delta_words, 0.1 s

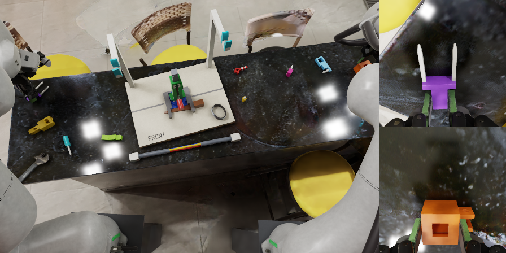R 648 881 533, 0 100 0, 34 0 -94, 45. L -607 900 426, -15 97 -21, 80 0 -60, 18. Camera 917, -1 95 32, 100 1 0

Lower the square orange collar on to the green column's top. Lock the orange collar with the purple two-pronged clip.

R tipaway 0 close 40 L right 0 tipaway 0 close 18
